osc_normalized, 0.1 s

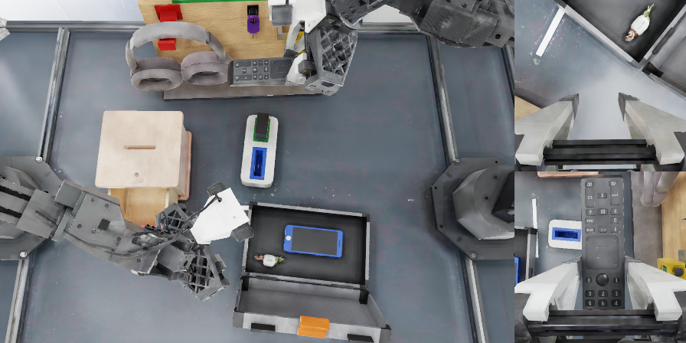R 180 -64 243, 0 47 -88, 100 0 0, 41. L -93 71 99, 10 -29 -95, -85 -52 7, 42. Camera -163 -9 792, 30 -1 -96, 0 -100 1

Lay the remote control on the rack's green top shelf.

[0.054, 0.016, 0.033, 0.000, 0.000, 0.000, 0.16, -0.002, -0.024, -0.006, 0.006, 0.014, -0.058, -0.35]
